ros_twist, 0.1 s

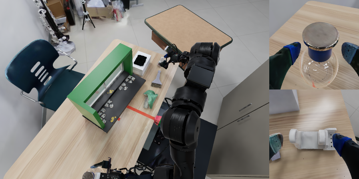R 213 -431 52, 76 -12 -64, -15 -99 1, 80. L 242 426 128, 89 35 -28, 37 -93 0, 68. Camera 66 328 902, 22 -45 -87, -90 -44 0

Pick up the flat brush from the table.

right_twist: {linear: {x: 0.000, y: 0.005, z: 0.001}, angular: {x: 0.00, y: 0.04, z: 0.01}}
right_gripper: {position: 0.080}
left_twist: {linear: {x: -0.011, y: 0.001, z: -0.003}, angular: {x: -0.02, y: 0.00, z: 0.03}}
left_gripper: {position: 0.068}
